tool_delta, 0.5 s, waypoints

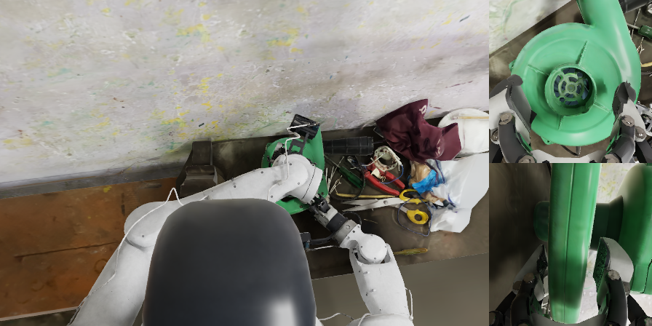R 159 1140 373, -71 11 70, -6 -99 10, 55. L 127 1021 439, 11 83 55, 93 11 -36, 95. Camera 1208, -1 92 39, 100 1 0

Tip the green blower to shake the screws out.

R501501506500501500499 L498500503501500499427
